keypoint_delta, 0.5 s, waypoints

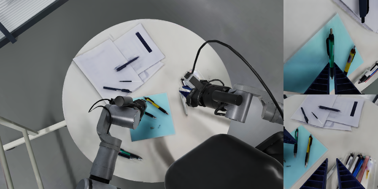R 172 1003 338, -58 69 43, 59 0 81, 21. L 5 1089 260, 25 92 30, 41 -38 83, 11. Camera 1108, 0 95 30, 100 0 0

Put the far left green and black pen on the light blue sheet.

R500500500497500496503500503 L501499500503497509494504491
